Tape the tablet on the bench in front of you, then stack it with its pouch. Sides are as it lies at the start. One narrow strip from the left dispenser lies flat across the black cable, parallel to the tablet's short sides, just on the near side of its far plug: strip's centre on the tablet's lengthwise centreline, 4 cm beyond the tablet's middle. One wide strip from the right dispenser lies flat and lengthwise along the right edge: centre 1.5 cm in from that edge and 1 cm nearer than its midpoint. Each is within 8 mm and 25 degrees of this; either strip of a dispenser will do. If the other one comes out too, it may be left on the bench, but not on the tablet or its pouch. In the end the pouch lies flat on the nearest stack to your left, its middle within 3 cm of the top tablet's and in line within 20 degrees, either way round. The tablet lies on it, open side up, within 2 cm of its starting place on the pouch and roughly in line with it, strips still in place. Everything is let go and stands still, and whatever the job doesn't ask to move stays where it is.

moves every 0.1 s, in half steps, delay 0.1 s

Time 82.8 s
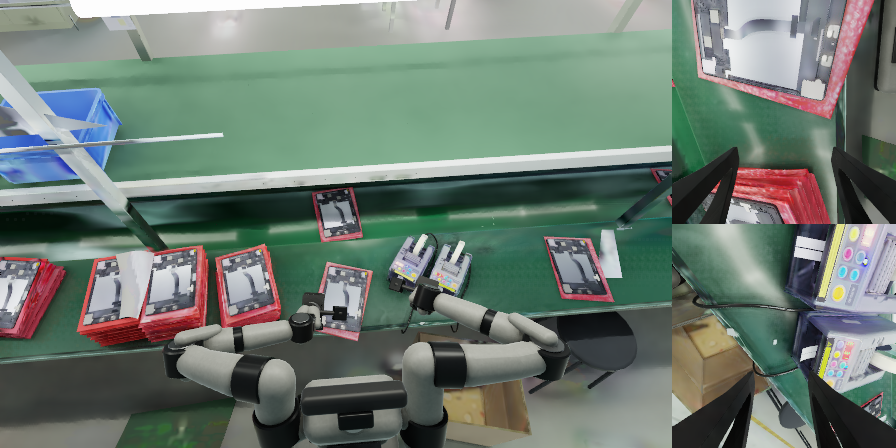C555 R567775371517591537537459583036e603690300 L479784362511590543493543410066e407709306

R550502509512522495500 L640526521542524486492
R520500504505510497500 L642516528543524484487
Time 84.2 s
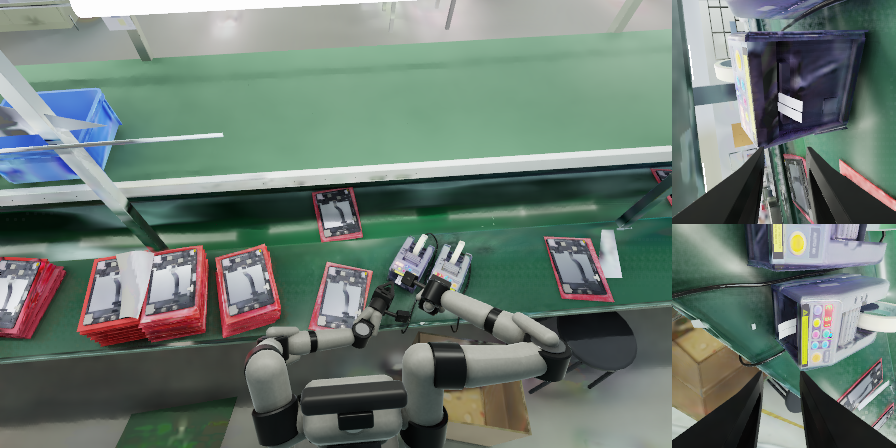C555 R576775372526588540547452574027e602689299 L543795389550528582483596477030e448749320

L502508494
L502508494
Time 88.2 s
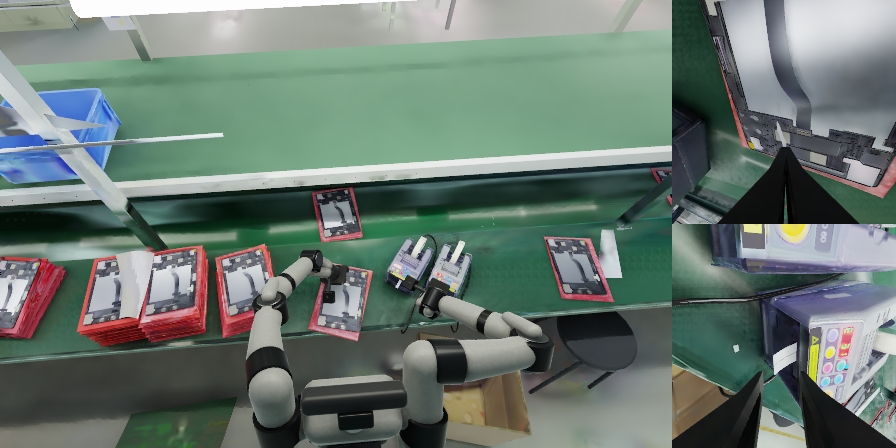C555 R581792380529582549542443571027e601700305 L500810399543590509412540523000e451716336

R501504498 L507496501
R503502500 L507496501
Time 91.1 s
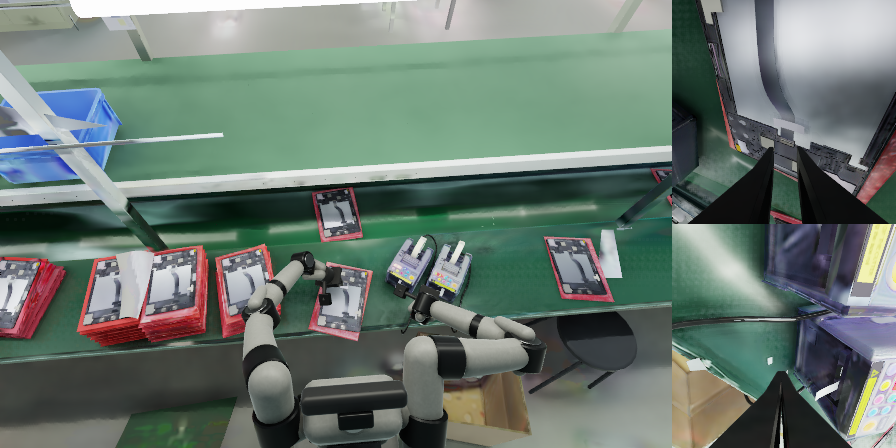C555 R569801374524588542539452579000e601711308 L494809396546589507411546505017e439721332

R406492508500486506500e482546524 L445476463474454509500
R393496513499484502500e466560536 L450460451465434507500e407458449
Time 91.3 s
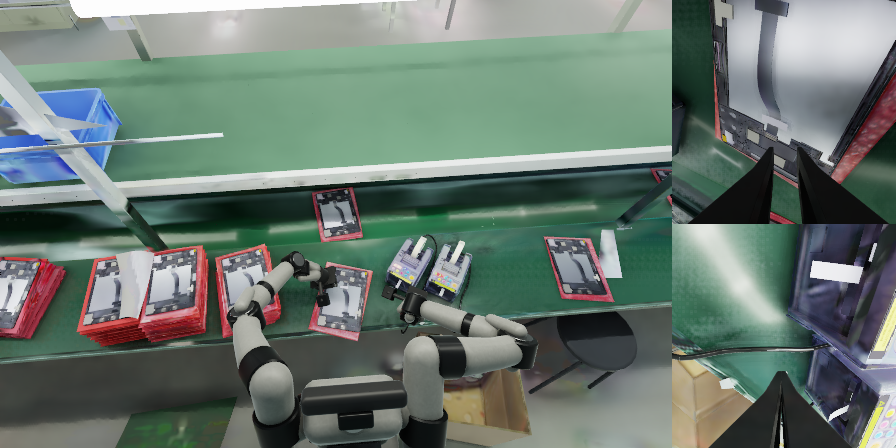C555 R563800375521588543537452580000e599714310 L490808393544590507411544492017e433719330

R345506514495478506500 L444446436459424507500e399442436
R341516521495476506500 L425452440460420510500
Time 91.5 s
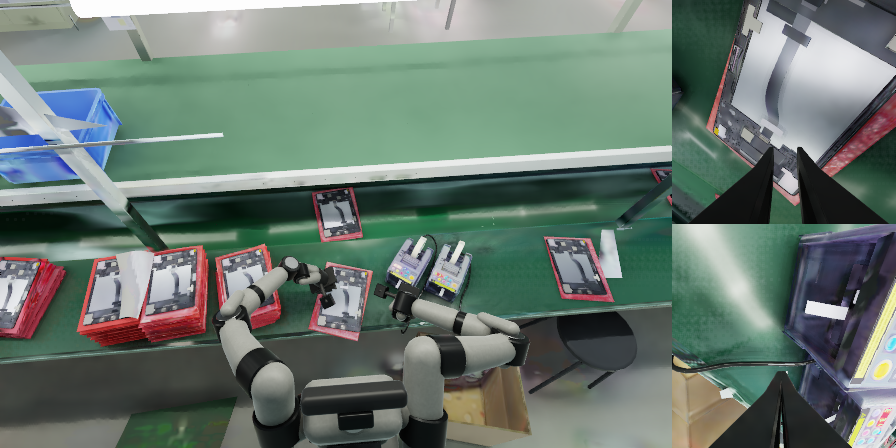C555 R552799377519588543532453582000e596719313 L489803388542591505416541466017e425715325

R356518534495478503500 L426456436458422509500
R369510548500480503500 L439456434458422506500
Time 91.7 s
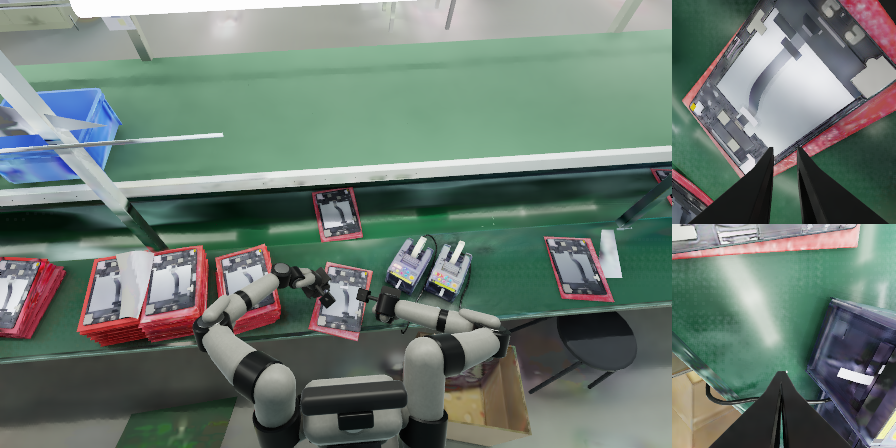C555 R534804377513591540525458587000e586725321 L481797380539592502433530432017e415707318

R373508546500482503500 L442460436459422507500
R407522525500486503500 L443468435459422507507
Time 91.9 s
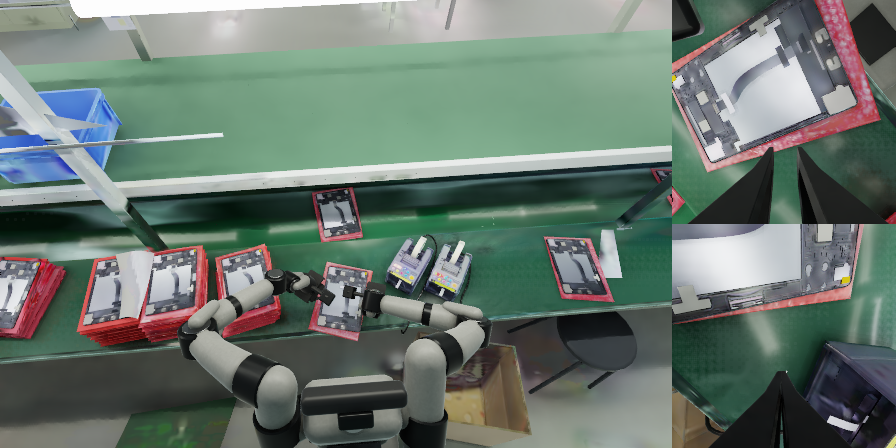C555 R525804382511591541521458588000e580727326 L478794376538593501449521416017e412703314

R435532507499490502500 L445470432458422506507
R470534495 L448472431458424503508
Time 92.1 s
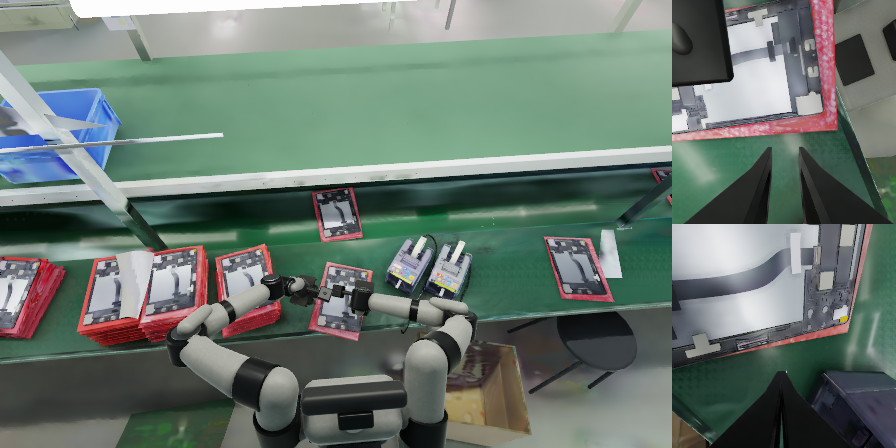C555 R517807383509591541518458589000e574729329 L473790370536593497475507403021e409698309

R485534490 L450472436461424503500
R489520491 L474488441460426492500
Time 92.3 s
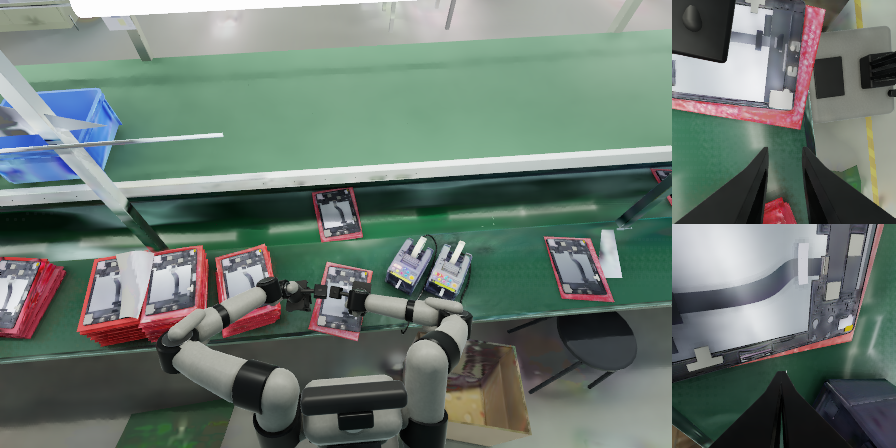C555 R515810383509591541517458589000e572731330 L467788361537593492509488401026e406694304

R497510497 L499500446463432479500
R496500505 L539522455467438458500
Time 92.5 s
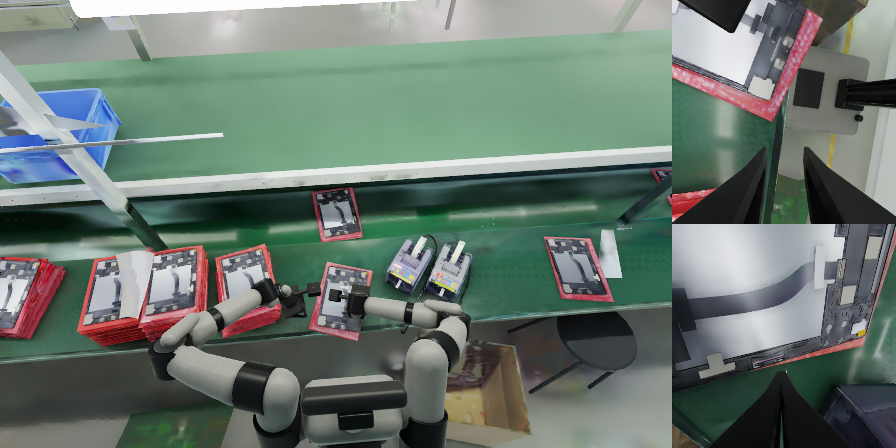C555 R515812382509591540517459590000e572732329 L467785358546589493531476408027e404694301

R498498506 L561546445466442444500
R498498506 L576558446470442437500
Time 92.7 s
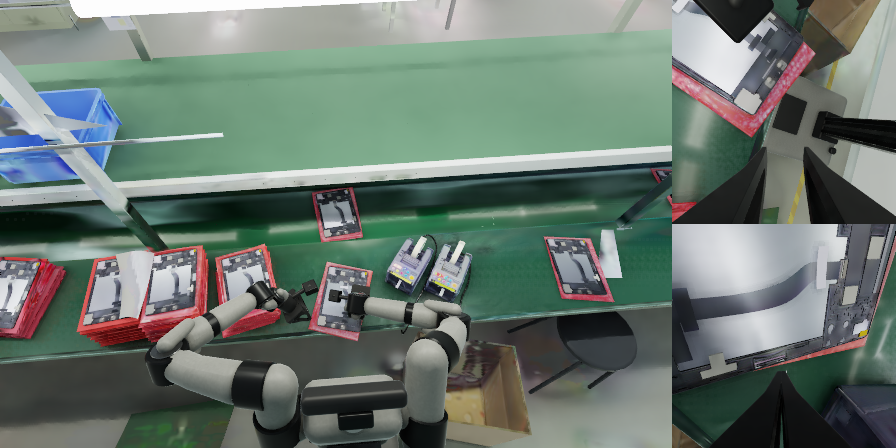C555 R515812382509591540517459590000e572733329 L474789353564577494542459419027e402699298

R498498506 L572558454473440440500
R499498504 L568552458474436441500
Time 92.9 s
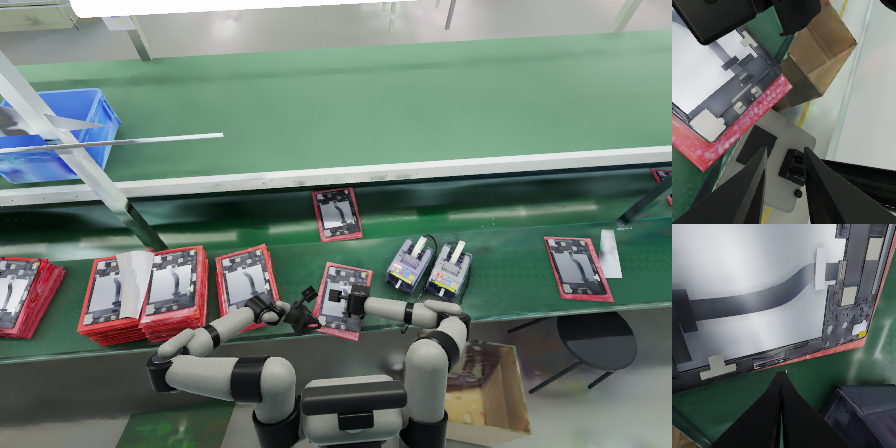C555 R515812382509591540517459590000e572733329 L480792350576565500546447429027e401704297

L569548454474436441500
L566546451475436444500
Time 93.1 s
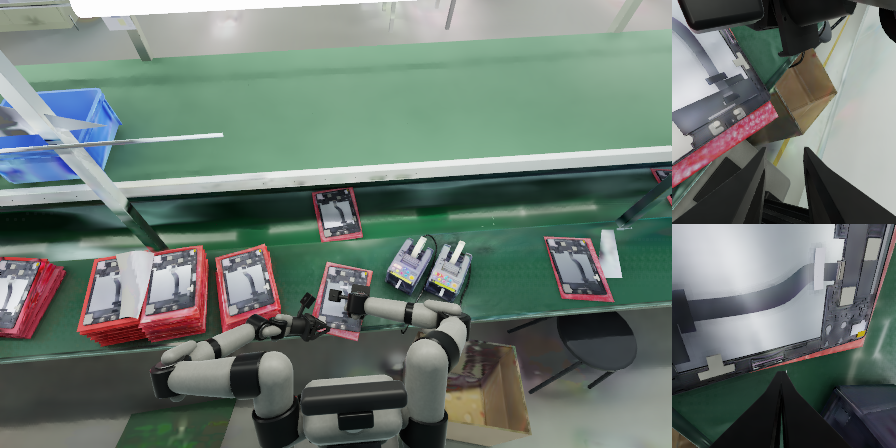C555 R515812382509591541517458589000e572733329 L487796349586548515547433443027e400713294

L566542451475434444500
L561542457479432445500e524622442
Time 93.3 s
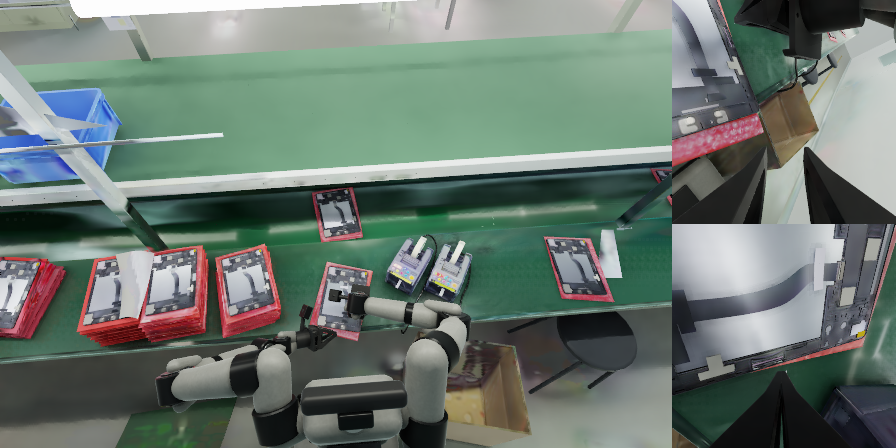C555 R515812382509591541517458589000e572733329 L492800345588533533545421459027e400722290

L558546460481430446500e540636432
L544554467479428448500
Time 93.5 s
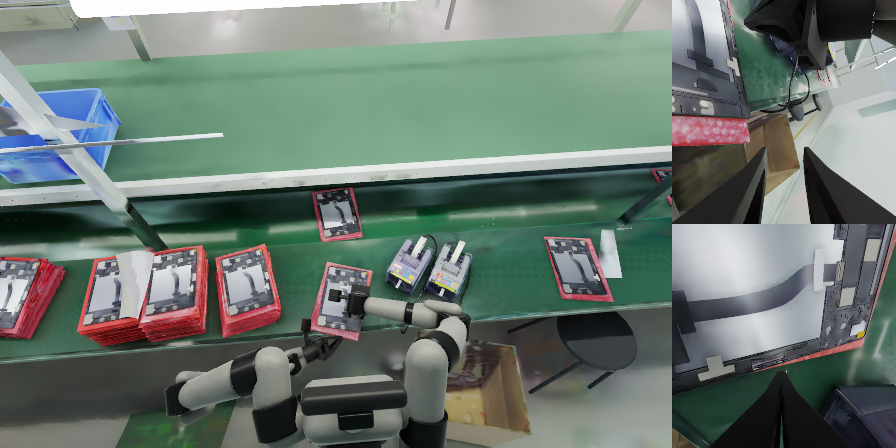C555 R515812382509591541517458589000e572733329 L497804343583519553537411474027e403733284

L532556478481428446500
L520550486487436451500
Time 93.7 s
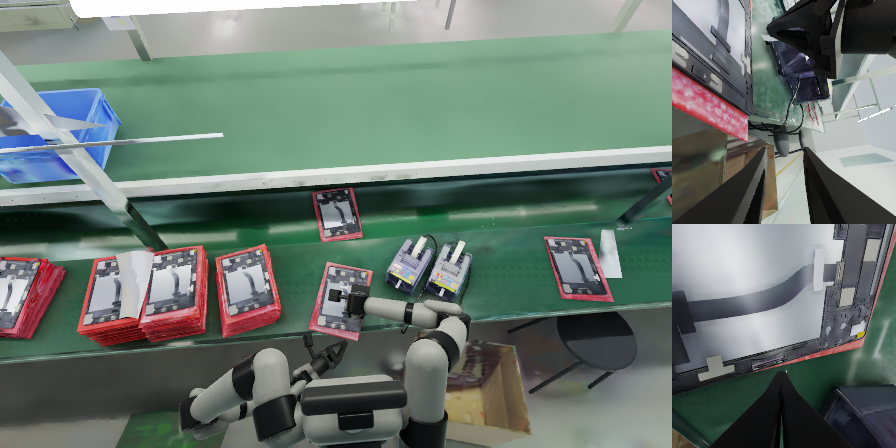C555 R515812382509591541517458589000e572733329 L501811341565508576522403491027e411749275

L515544489488444455500
L509528492492460469500
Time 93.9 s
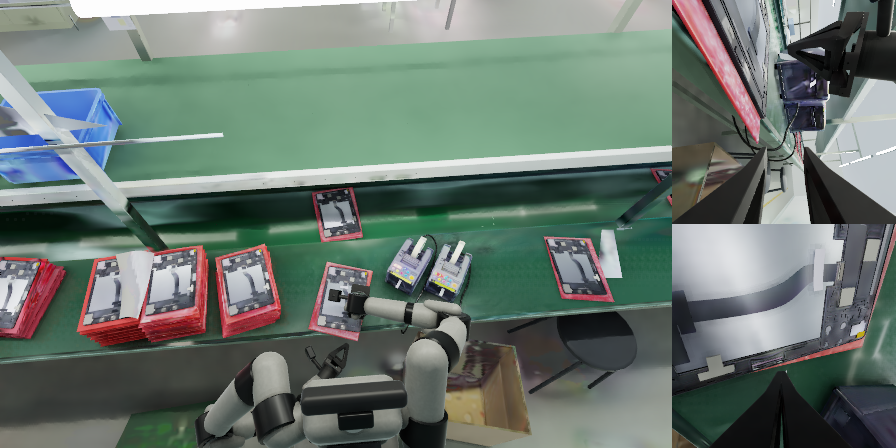C555 R515812382509591541517458589000e572733329 L502815340549502587509400498027e418758269

L507518495494474482500
L505506497498490490500
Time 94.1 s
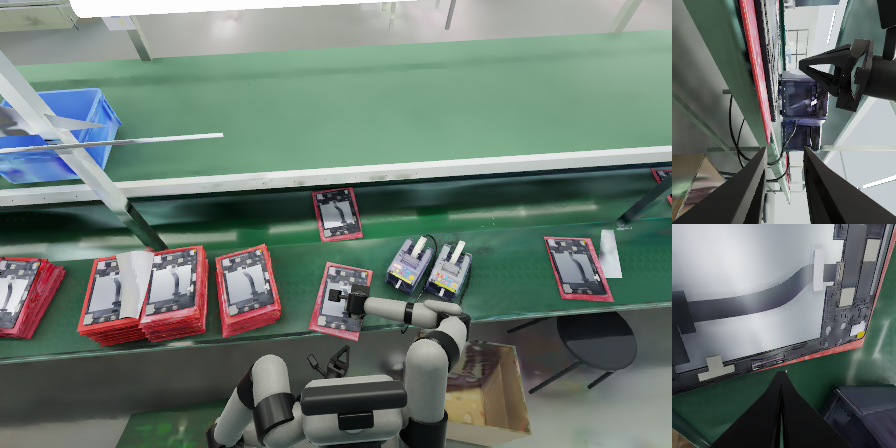C555 R515812382509591541517458589000e572733329 L503818339541502591502400501027e422762265

hold
hold
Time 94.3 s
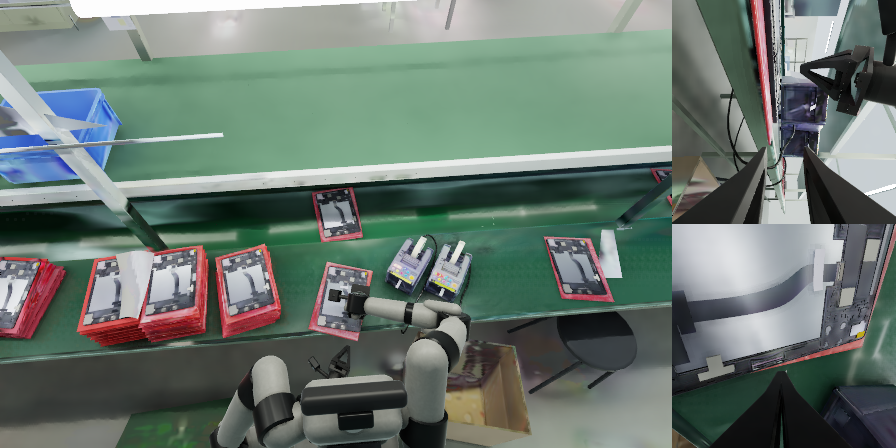C555 R515812382509591541517458589000e572733329 L503818339540501592501400501027e423762264

hold
hold
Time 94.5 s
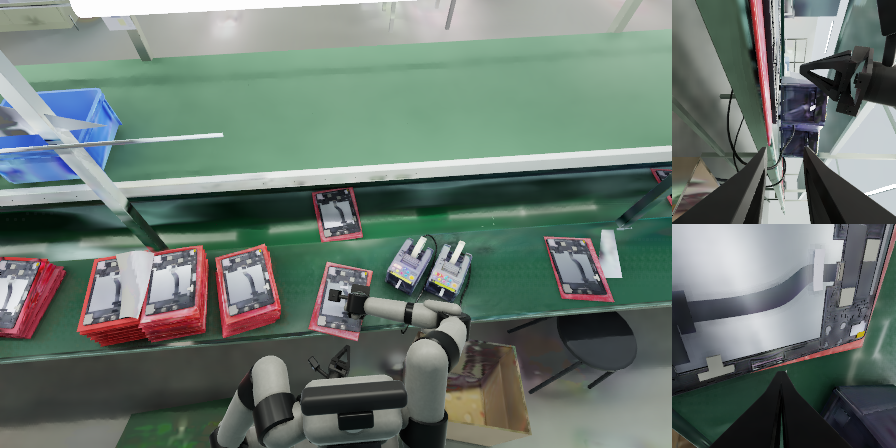C555 R515812382509591541517458589000e572733329 L503818340540501592501400501027e423762264

R496506502 L502504507
R490512502 L504512514
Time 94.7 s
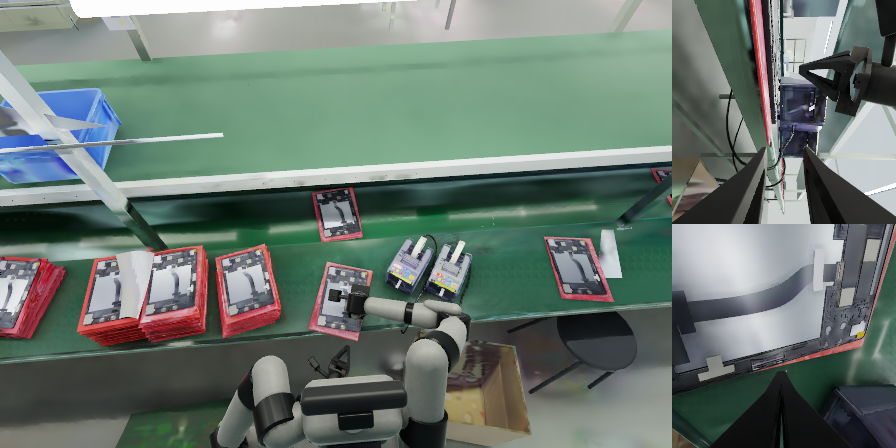C555 R515812382509591541517458589000e572733329 L502818340540501592501400500027e423763264

R486518501500500503500 L509518529
R483524498 L516518540
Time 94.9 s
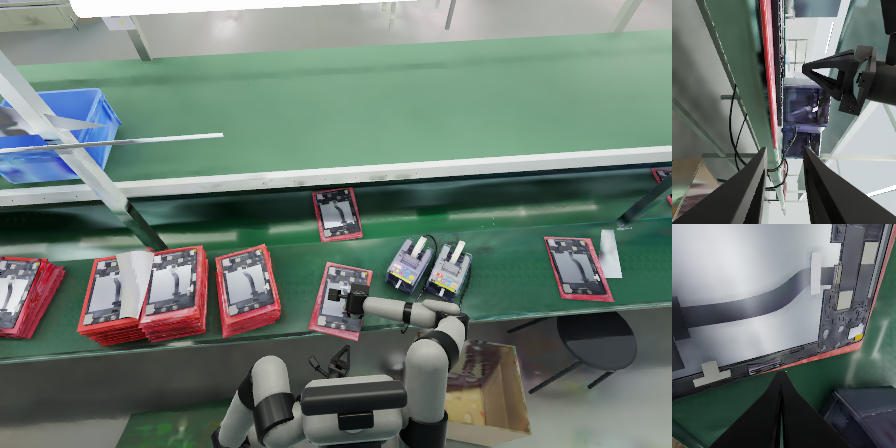C555 R513813383508590542517457589000e570734330 L503821341539502592501400501027e425764265

R489528491 L519508543
R495526488 L518498547
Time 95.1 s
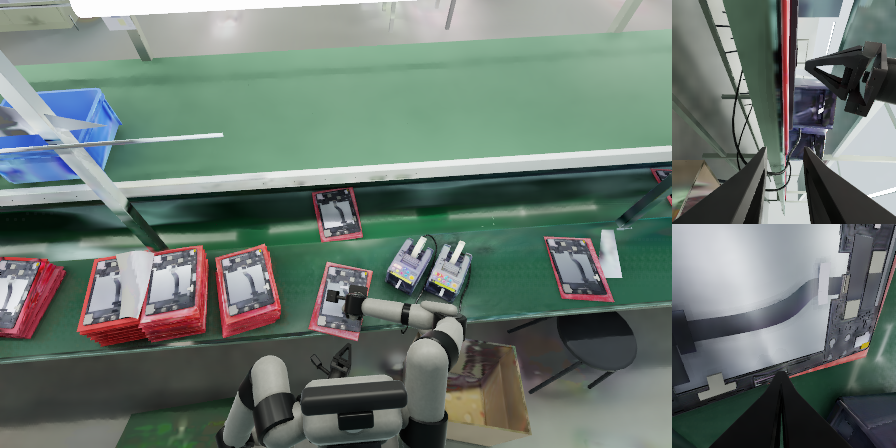C555 R512815383508591541517458589000e570735329 L504822343539501592500400501027e427765266

R495520488 L516496540500500500495
R498520487 L511498533500500500495
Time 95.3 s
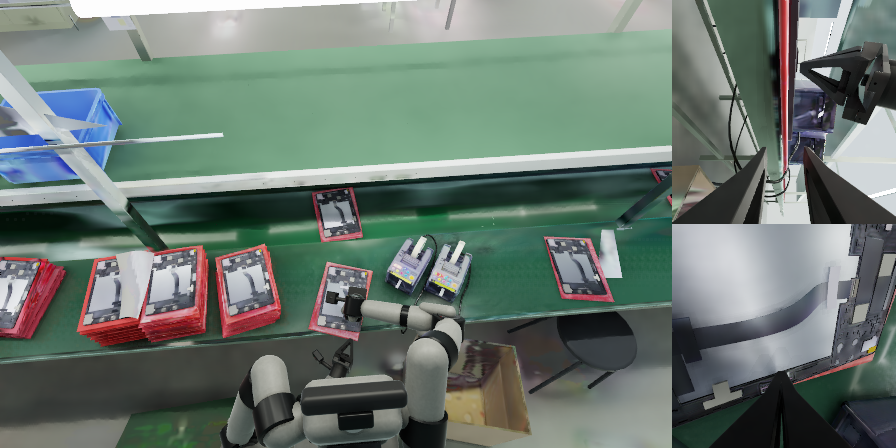C555 R512817382508591542517458589000e569736329 L506822347539501592500400501026e429766268

R498512493 L506498518
R500508494 L502498510
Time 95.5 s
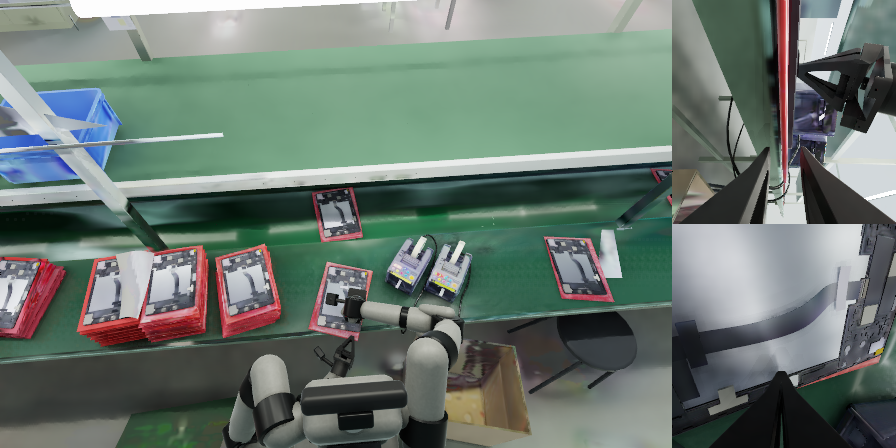C555 R512819381508591541517458589000e569737329 L507822350539500592500400500022e430767269

R500502497500500500514
R500500497500500500509
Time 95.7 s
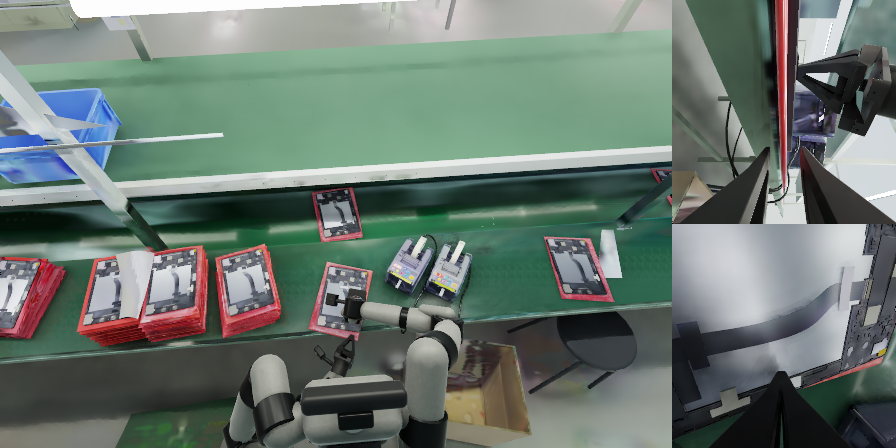C555 R512819381508591542517458589001e569738328 L507822350539500592500400500022e430767269

R498498496500500500513
R500496494500500500506
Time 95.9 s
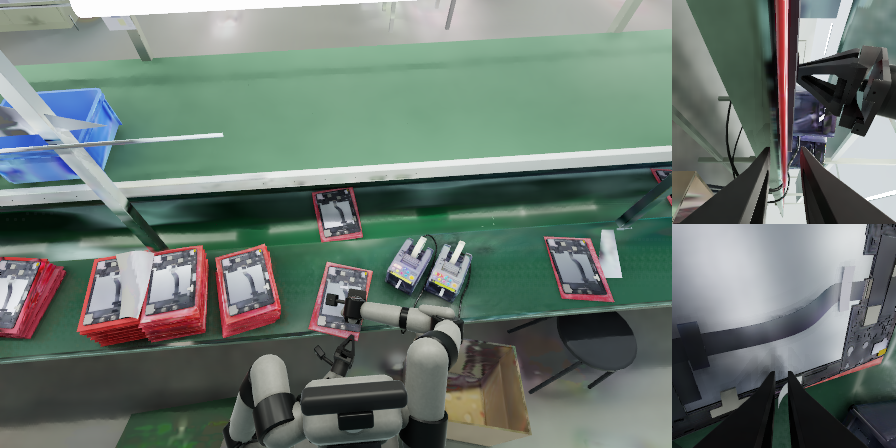C555 R512819381508591542517458589010e569738328 L507822350539500592500400501022e430767269

R499494492500500500511
R499494489497500500508
